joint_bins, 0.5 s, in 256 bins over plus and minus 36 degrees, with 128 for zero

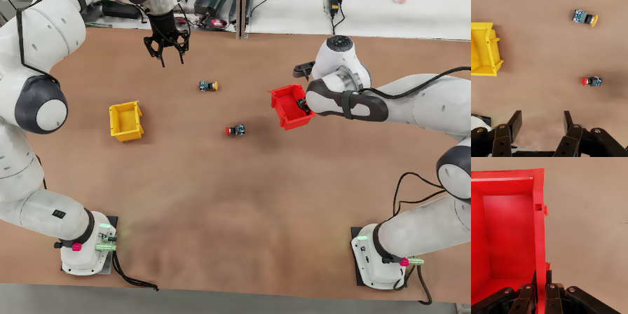R joints 21 -1 9 -133 1 133 9, 436 -262 201, 1 1 -100, 36 -93 -1, 11. L joints -15 22 -13 -81 -8 87 -43, 517 223 345, -32 -9 -94, 28 -96 0, 59. Camera -186 -16 1200, 39 2 -92, 4 -100 0

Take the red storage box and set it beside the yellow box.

153 169 146 186 114 110 182 1 116 144 123 130 120 141 105 153
